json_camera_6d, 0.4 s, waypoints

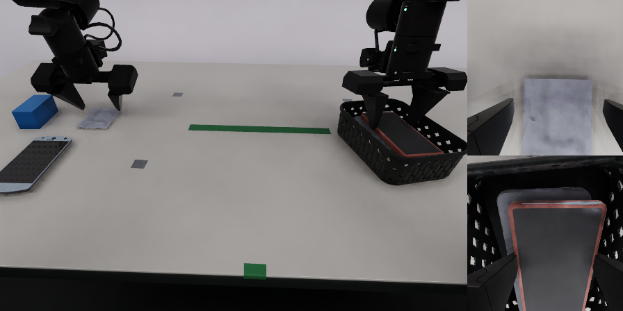R 284 -59 510, 1 88 47, 99 -6 10, 68. L -286 -107 611, -1 57 82, 100 3 -1, 78. Camera 302, 1 -81 -59
{"right": {"position": [0.284, -0.059, 0.510], "rotation": [-0.117, -0.463, 0.878, 0.993, -0.065, 0.098], "gripper": 0.068}, "left": {"position": [-0.286, -0.107, 0.611], "rotation": [0.030, -0.820, 0.572, 1.000, 0.028, -0.012], "gripper": 0.078}}

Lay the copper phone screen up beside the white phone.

{"right": {"position": [0.277, -0.101, 0.480], "rotation": [-0.082, -0.465, 0.881, 0.997, -0.043, 0.070], "gripper": 0.057}, "left": {"position": [-0.241, -0.132, 0.557], "rotation": [0.174, -0.829, 0.531, 0.983, 0.114, -0.145], "gripper": 0.080}}
